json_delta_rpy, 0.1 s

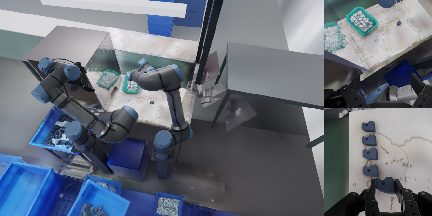R 589 -223 48, -5 -49 -87, -96 26 -8, 36. L 221 192 415, 35 -29 -89, -63 -78 1, 87. Camera -462 -342 1250, 56 6 -83, 10 -99 0

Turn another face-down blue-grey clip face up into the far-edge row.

{"right": {"position": {"x": 8.0, "y": 1.2, "z": -5.6}, "rotation": {"roll": -3.7, "pitch": 2.1, "yaw": 0.6}, "grip": 0.00}}
